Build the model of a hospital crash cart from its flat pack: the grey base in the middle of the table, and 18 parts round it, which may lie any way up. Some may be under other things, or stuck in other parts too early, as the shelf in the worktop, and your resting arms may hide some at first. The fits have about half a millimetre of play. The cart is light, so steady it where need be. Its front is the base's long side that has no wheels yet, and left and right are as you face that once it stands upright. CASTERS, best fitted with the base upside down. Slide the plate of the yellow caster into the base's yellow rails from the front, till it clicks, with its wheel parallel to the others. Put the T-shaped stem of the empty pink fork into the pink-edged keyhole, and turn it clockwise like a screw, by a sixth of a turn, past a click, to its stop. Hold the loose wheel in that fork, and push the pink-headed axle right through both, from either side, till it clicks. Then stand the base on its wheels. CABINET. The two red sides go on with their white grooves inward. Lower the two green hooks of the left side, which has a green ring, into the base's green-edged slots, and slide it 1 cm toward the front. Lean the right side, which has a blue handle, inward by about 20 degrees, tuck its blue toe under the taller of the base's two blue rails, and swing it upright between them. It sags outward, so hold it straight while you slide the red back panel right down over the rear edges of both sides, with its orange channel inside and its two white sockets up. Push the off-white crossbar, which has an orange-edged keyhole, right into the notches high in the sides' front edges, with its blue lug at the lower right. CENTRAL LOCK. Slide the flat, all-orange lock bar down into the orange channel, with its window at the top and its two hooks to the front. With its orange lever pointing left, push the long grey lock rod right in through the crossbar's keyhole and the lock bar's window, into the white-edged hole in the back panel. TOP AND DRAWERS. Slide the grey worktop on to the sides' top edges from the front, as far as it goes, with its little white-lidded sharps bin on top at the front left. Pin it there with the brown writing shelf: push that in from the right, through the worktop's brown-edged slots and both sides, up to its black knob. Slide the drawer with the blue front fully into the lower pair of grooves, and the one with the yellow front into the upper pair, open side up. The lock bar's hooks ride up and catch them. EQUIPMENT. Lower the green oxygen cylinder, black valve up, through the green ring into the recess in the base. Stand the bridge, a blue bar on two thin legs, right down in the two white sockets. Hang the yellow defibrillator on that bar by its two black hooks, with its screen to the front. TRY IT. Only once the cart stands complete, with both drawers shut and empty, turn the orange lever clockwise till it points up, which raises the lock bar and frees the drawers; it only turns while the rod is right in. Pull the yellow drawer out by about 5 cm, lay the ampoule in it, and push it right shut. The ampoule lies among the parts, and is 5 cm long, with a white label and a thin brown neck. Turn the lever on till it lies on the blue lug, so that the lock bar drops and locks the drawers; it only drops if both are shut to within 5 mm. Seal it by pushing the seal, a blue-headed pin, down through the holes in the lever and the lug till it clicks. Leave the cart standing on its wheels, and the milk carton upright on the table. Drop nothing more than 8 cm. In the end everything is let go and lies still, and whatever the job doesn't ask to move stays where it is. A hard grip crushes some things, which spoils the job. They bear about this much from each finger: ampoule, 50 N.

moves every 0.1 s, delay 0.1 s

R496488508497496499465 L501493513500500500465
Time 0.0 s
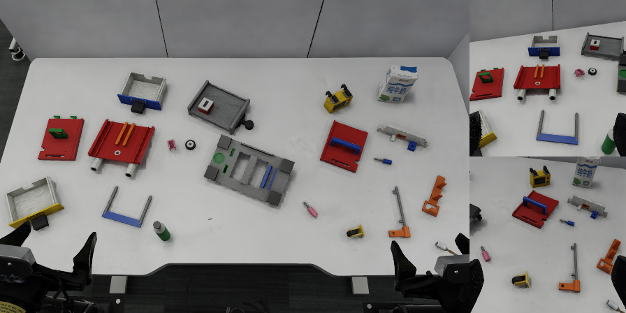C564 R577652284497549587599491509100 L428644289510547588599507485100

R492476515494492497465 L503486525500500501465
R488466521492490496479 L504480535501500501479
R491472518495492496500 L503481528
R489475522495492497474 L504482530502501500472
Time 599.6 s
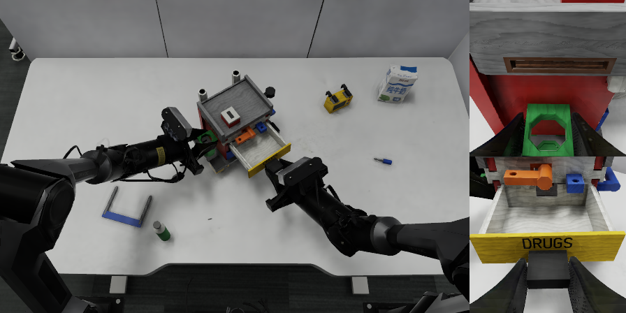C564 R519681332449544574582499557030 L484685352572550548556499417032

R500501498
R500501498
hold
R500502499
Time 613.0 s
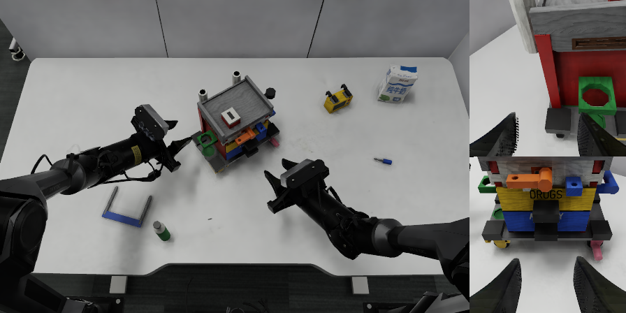C564 R520680331448542574582500557040 L469680354560552560564514424044

R500502496 L468497509504490513500
R501502496 L466497505502490513500
R501501497 L462497503502489515500
L469497502502491512500
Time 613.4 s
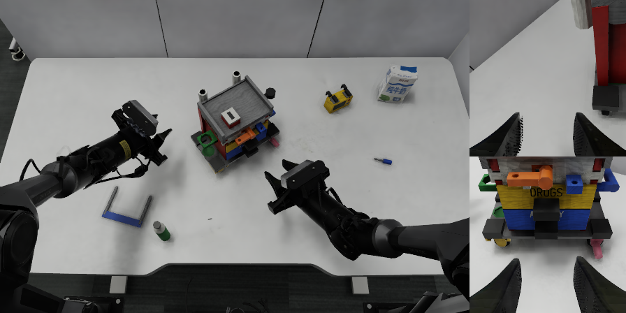C564 R520681330448543574582500558040 L456679358542557571570530435038

L465498499500490513500
L461498495498489514500
L467498494498491512500
L465500490496491513500
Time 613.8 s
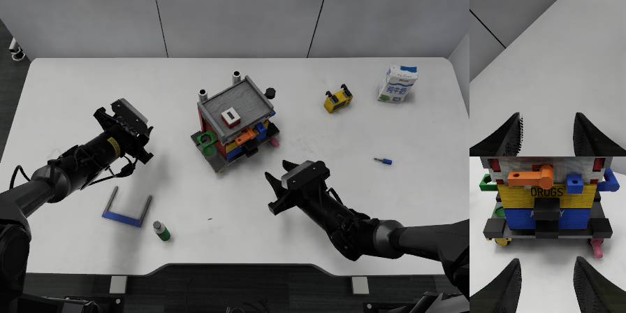C564 R520681330448543574582500558040 L447678359527560575571540442038

L463501486494491514500
L467501486494492512500
L468502480491493512500
L468504474489493512500
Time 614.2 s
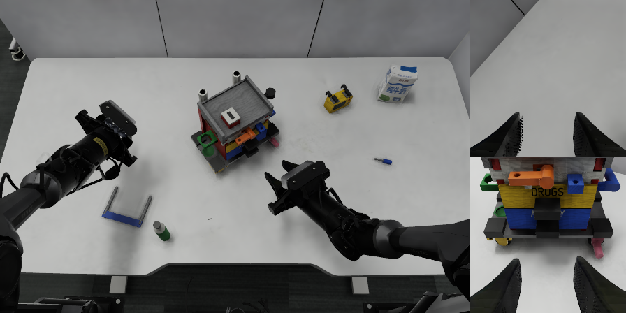C564 R520681330448543574582500558040 L434678356509567574569549447038

L471503475490494510500
L474505469487496509500
L478506463484497507500
L484506464485498505500
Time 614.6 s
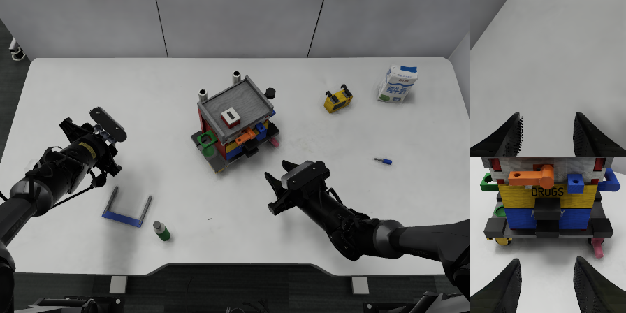C564 R520681330448543574582500558040 L425679348496575566567551445038

L491507460484500502500
L495507456483503501500
L499506460484503500500
L506505459484506497500
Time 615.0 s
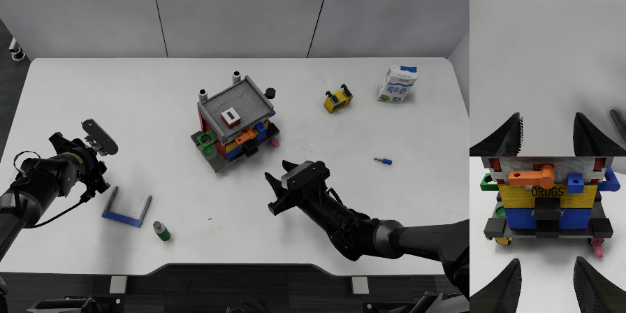C564 R520681330448543574582500558040 L421680336494585552565543437038

L511504457484507495500
L513503463487507495500
L518501463487509493500
L522499462488511491500
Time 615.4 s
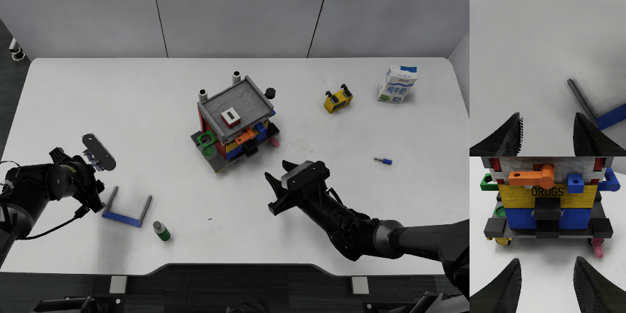C564 R520681330448543574582500558040 L424681325501592539562530427038

L520499468490510492500
L524496469491512490500
L527494468492513488500
L523495473494511490500
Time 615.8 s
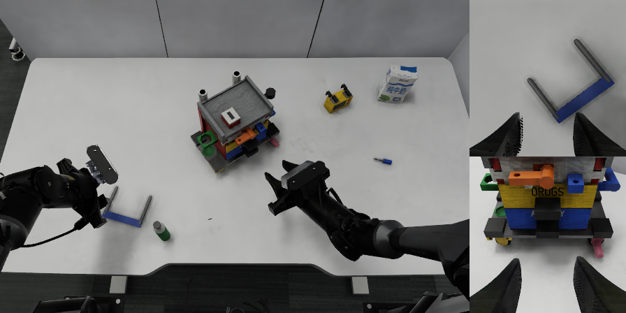C564 R520681330448543574582500558040 L430680316513595529555517418038

L527492472495512489500
L530490471495514487500
L523491477496511490500
L524491477497512489500
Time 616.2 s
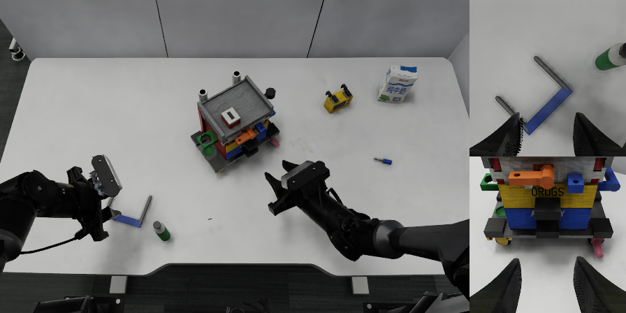C564 R520681330448543574582500558040 L438677308528593522545508411038

L524490479498512489500
L525490479499512489500
L523497483499510491500
L519503487499507494500
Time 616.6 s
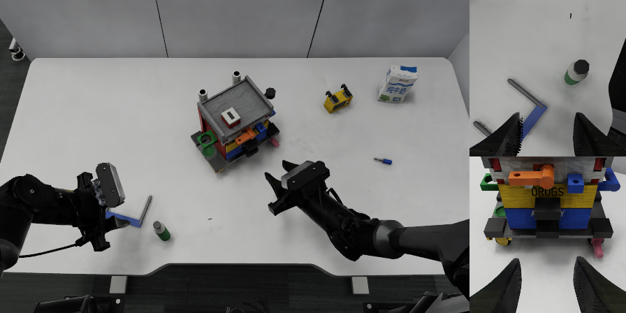C564 R520681330448543574582500558040 L444674303540590518536503407038

L517506490499506495500
L514506493499504496500
L512506495500503497500
L511506496500503498500
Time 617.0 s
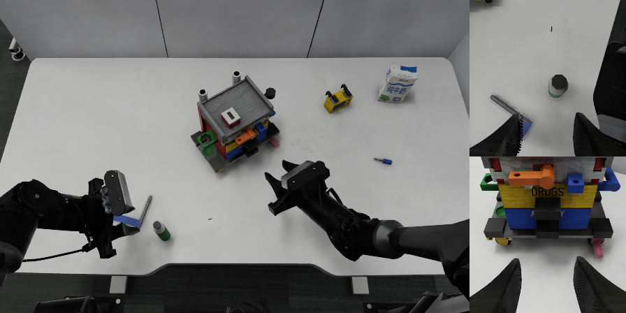C564 R520681330448543574582500558040 L449675301546588515530500405038

L510506496499503498500
L510506496499503498500
L508506496499502498500
L506505496
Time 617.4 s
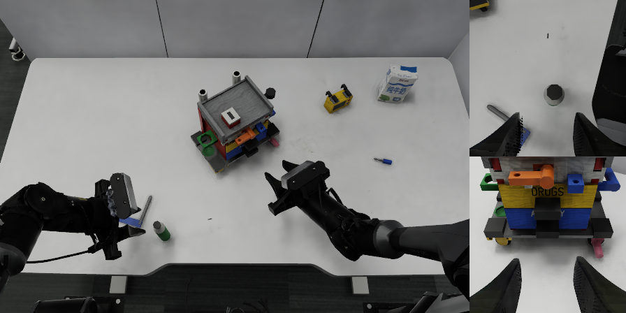C564 R520681330448543574582500558040 L452676300547587515528501404038

L503503497
L502502497
L502502497
L502502497
L502502497
L501502498
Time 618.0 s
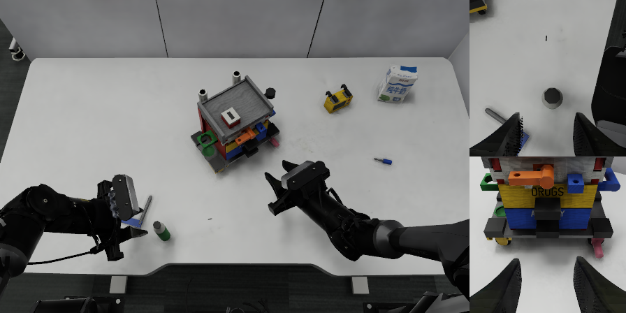C564 R520681330448543574582500558040 L453676300548586515527502404038

L501501499
hold
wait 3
L504507501
L507513502
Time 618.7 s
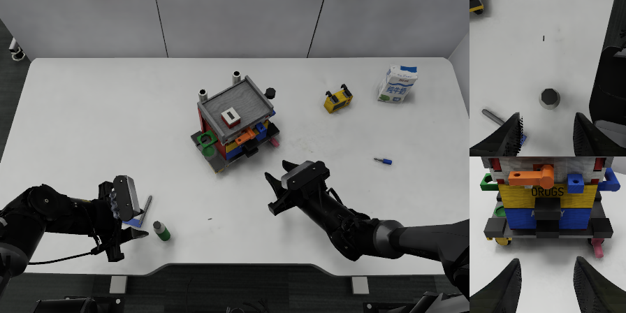C564 R520681330448543574582500558040 L453677299548586514527501404038

L508516502
L505511502
L504508502
L504508502
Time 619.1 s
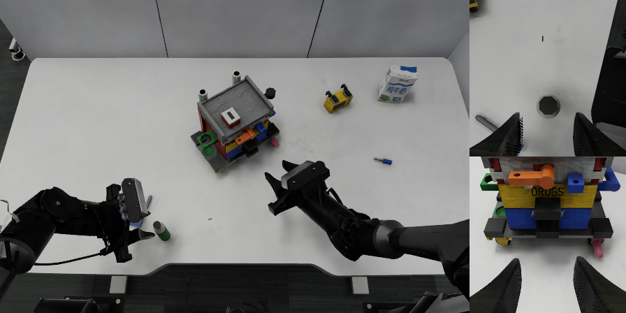C564 R520681330448543574582500558040 L455681300548586514527501404038

L504508501499500500500
L504508502
L504508502
L504508502
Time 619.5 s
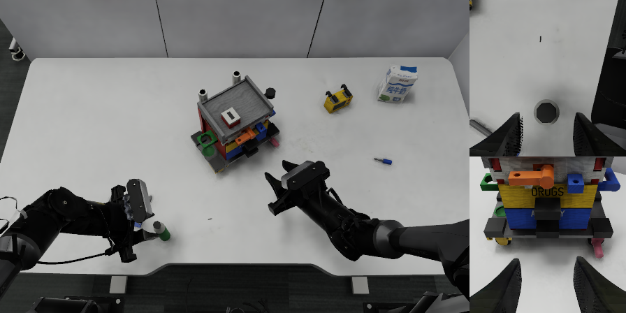C564 R520681330448543574582500558040 L457684300549587512527498404038

L503506501
L502503501
hold
hold
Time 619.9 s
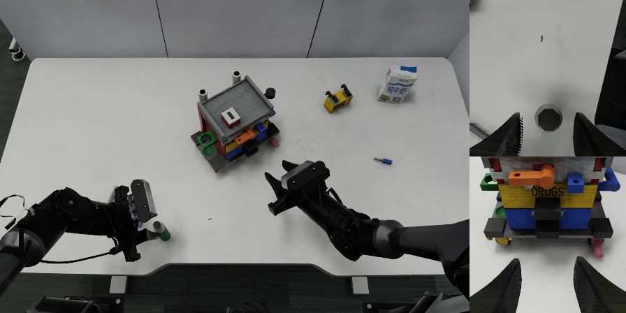C564 R520681330448543574582500558040 L458686301548587513528499404038

hold
hold
hold
L500500500500501500463
L500500500500501500463
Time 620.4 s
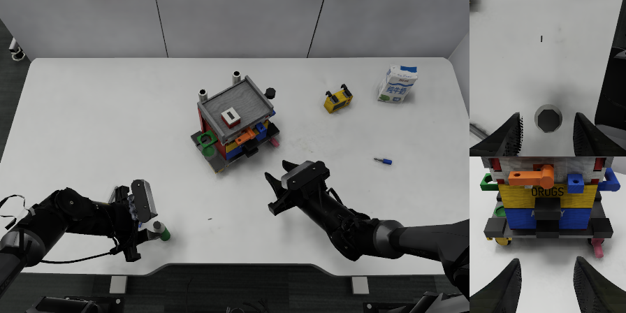C564 R520681330448543574582500558040 L458686301548587513527499404031

L500500500500500500477
L500500500500500500487
L500500500500500500487
L500500500500500500487
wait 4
L500493501
L501486501
L501477503
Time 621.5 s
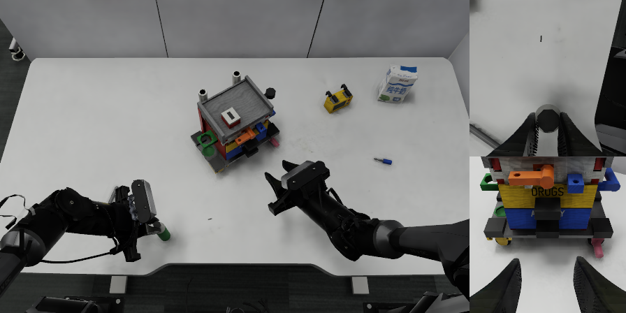C564 R520681330448543574582500558040 L458686301548587512527499404015

L501470505
L502466515501498500490
L504465524500497501490
L506467532500495502490
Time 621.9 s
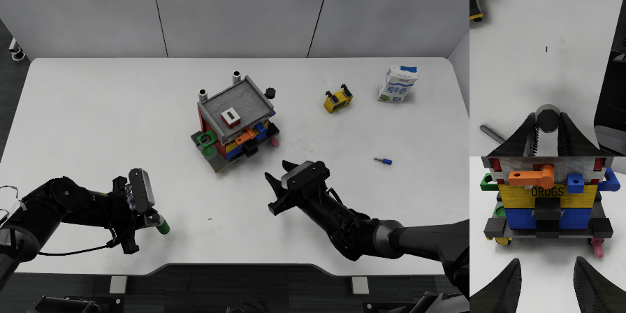C564 R520681330448543574582500558040 L459678304548586513528499404015

L508472535500494502490
L509476535499494502490
L511478536499494502490
L512479537499494501490
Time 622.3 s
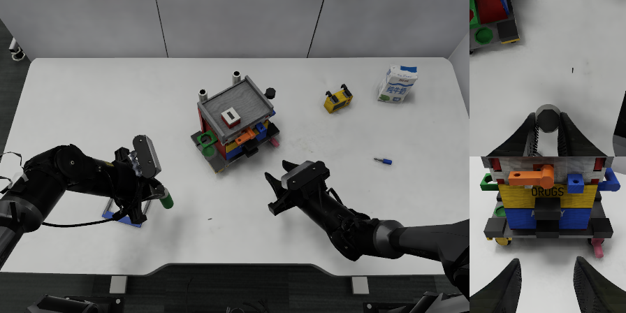C564 R520681330448543574582500558040 L462669316546587517534500406015

L513479537500493501490
L509484527500495501490
L511484526500494501490
L514484529500494501490
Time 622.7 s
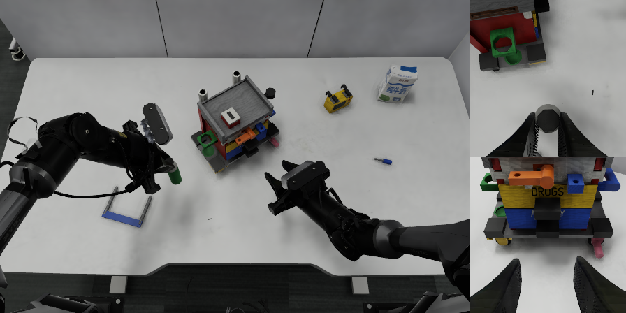C564 R520681330448543574582500558040 L466663327545587519540500408015

L517481535500493500490
L512485526501494500490
L513485526501494500490
L516484528501493500490
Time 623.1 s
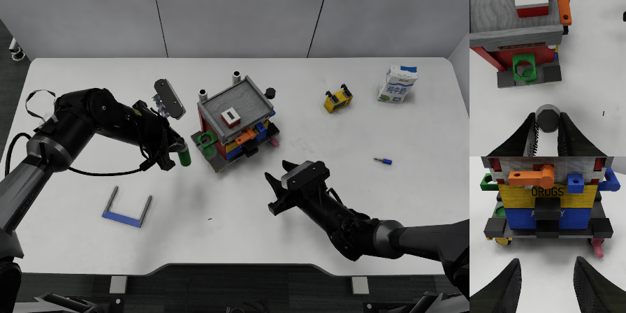C564 R520681330448543574582500558040 L472660336544587521546499411015

L516484527501494500490
L515486524501494500490
L513488521501494500490
L512490518501495500490
